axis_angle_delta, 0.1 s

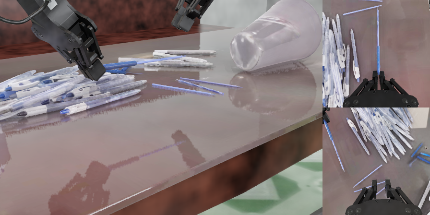R 338 74 91, 18 50 -85, 94 -35 -1, 17. L 269 263 59, 0 -57 -82, -100 -1 0, 4. Camera -132 496 160, 74 -60 -30, -63 -77 -1

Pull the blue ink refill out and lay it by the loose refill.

right position: -3.1 3.9 0.0; rotation: 0.15 -0.06 0.99 9.7; gripper: 1.6
left position: 0.0 0.0 0.0; rotation: -0.93 -0.37 -0.06 0.1; gripper: 0.0
